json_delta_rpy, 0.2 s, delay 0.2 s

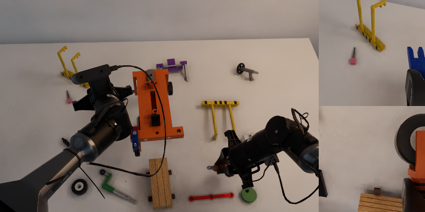R 278 -144 92, 2 42 -91, -98 -18 -11, 15. L 465 171 195, 76 31 -57, 35 -94 -4, 14. Camera 15 26 813, 54 -2 -84, -3 -100 0

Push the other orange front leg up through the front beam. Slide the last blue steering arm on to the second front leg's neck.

{"right": {"position": {"x": 2.2, "y": 5.7, "z": 2.0}, "rotation": {"roll": 4.2, "pitch": 0.8, "yaw": -1.5}, "grip": 0.00}, "left": {"position": {"x": -15.4, "y": -19.3, "z": 5.9}, "rotation": {"roll": 0.1, "pitch": -0.6, "yaw": -2.8}, "grip": 0.00}}
